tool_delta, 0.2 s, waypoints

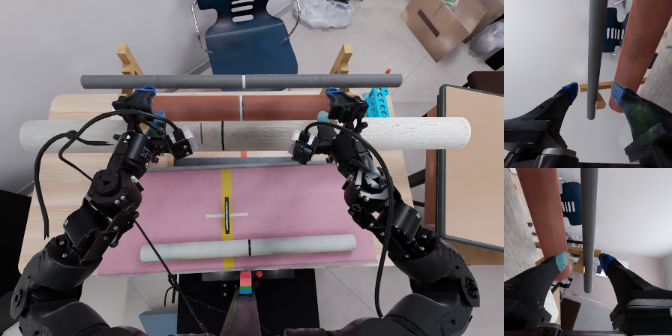R 155 456 268, -17 27 95, 0 -96 27, 54. L -175 448 262, 11 25 96, 2 97 -25, 54. Camera 833, 2 96 29, 100 -2 0

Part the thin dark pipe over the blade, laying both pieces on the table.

R497502508499499499501 L501501507500501501499
